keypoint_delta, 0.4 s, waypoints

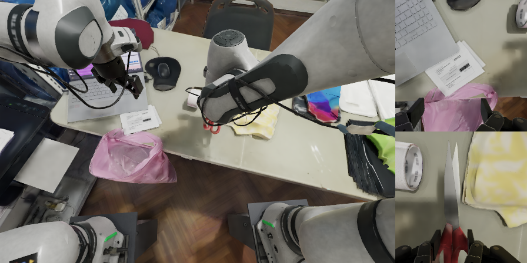R 86 614 353, 3 100 1, 98 -2 -18, 42. L -231 501 364, 0 100 0, 96 0 -29, 81. Camera 717, 3 91 41, 100 -3 0

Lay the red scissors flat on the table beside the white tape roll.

R491563505532499491454502505 L500500500495500501504500499
